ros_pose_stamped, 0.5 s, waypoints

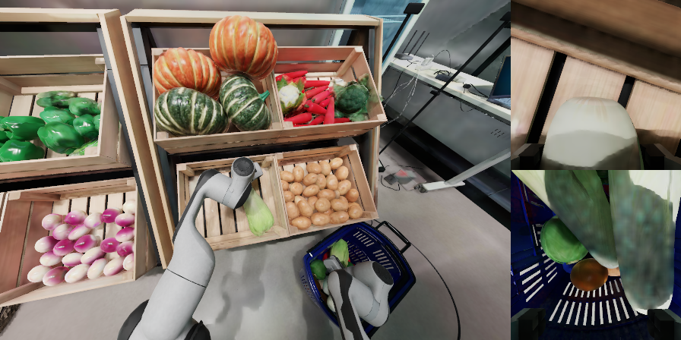R 547 -227 274, -16 14 -98, -66 -75 0, 77. L 722 351 533, 34 25 -91, 79 -60 13, 70. Camera 357 120 1160, 58 25 -78, 43 -90 2
right_pose: {position: {x: 0.5466, y: -0.2267, z: 0.2741}, orientation: {x: -0.930, y: 0.353, z: 0.100, w: 0.038}}
right_gripper: {position: 0.0767}
left_pose: {position: {x: 0.7218, y: 0.3513, z: 0.5335}, orientation: {x: -0.870, y: -0.444, z: -0.211, w: 0.035}}
left_gripper: {position: 0.0695}

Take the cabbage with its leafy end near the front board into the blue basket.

right_pose: {position: {x: 0.5421, y: -0.2232, z: 0.4218}, orientation: {x: -0.941, y: 0.302, z: 0.080, w: 0.132}}
right_gripper: {position: 0.0780}
left_pose: {position: {x: 0.6747, y: 0.3104, z: 0.6520}, orientation: {x: -0.889, y: -0.406, z: -0.206, w: -0.045}}
left_gripper: {position: 0.0281}
